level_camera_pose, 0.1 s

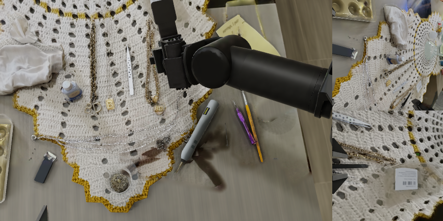R -3 845 379, -14 86 49, 97 1 26, 24. L -302 780 16, 15 59 79, 98 -2 -17, 107. Camera 909, 0 97 26, 100 0 0
R499711345486586549597501526024 L424695254515559579598498483107

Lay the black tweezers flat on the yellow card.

R499718346486586548596500527024
